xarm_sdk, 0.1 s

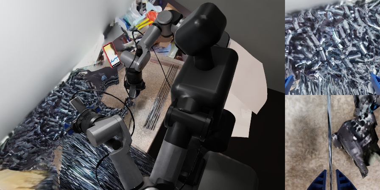R 348 -48 41, 0 -1 -100, 95 31 0, 12. L 440 322 250, 80 -21 -57, -26 -97 -1, 102. Camera -35 625 1031, 27 -55 -79, -89 -45 0
right.set_servo_cartesian([348.5, -47.9, 40.7, -179.8, 0.3, 107.8])
right.set_gripper_position(103)
left.set_servo_cartesian([440.0, 322.1, 250.3, -178.8, -55.5, -15.9])
left.set_gripper_position(850)

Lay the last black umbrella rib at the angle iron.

right.set_servo_cartesian([347.5, -48.5, 27.5, -179.6, 0.3, 107.6])
right.set_gripper_position(98)
